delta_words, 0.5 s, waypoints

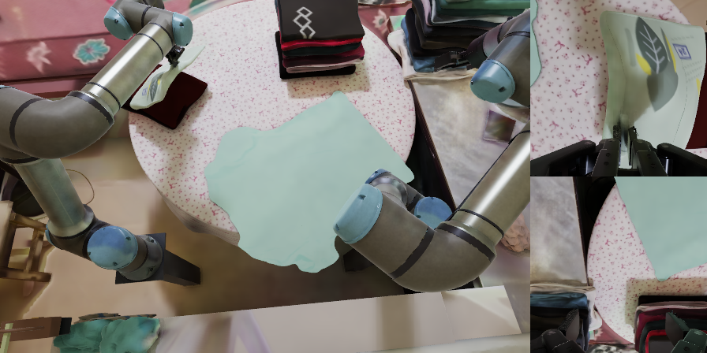R 505 671 613, -4 89 45, -100 0 -8, 88. L -342 843 809, 0 100 0, -90 0 44, 9. Camera 1082, -1 92 39, 100 2 0

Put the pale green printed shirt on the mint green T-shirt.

R open 1 L right 46 up 45 near 41 tipnear 3 tipright 6 close 9
